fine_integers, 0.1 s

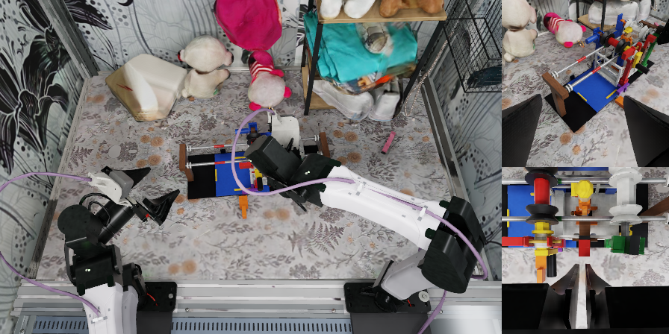R 270 -50 184, 74 8 -67, 10 -100 -1, 7. L 212 222 236, 79 -62 2, -62 -79 -1, 89. Camera -157 -10 963, 49 3 -87, 1 -100 -3
26997,-4966,18437,-28219,-1309,-12627,679,21230,22182,23568,18189,-6380,18569,8921

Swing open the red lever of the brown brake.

27459,-5149,18284,-28036,-924,-13163,664,21231,22183,23561,18191,-6378,18568,9020
